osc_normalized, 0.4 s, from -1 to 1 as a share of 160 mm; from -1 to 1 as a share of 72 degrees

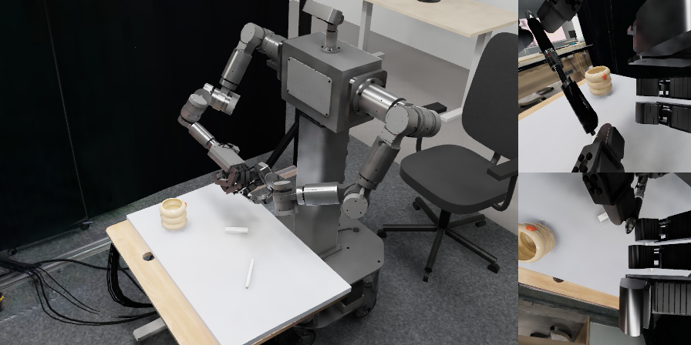R 387 -59 232, 21 -10 -97, -20 -98 6, 8, tips -62 -81 124, -61 -98 123, -33 -102 108, -5 -90 64. L 292 -91 138, 79 -10 -60, -15 -99 -4, 29, tips -59 89 123, -59 121 118, -37 148 125, -11 105 33. Camera 1163 1305 1367, -46 -69 -56, -83 56 0

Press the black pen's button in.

[0.001, 0.001, 0.003, -0.003, 0.002, 0.004, 0.89, 0.000, 0.000, 0.000, 0.000, 0.000, 0.000, 0.000, 0.000, 0.000, 0.000, 0.000, 0.000, 0.023, -0.003, 0.020, 0.000, 0.000, 0.000, 0.53, -0.026, 0.005, 0.004, 0.000, 0.000, 0.000, 0.000, 0.000, 0.000, 0.000, 0.000, 0.000]
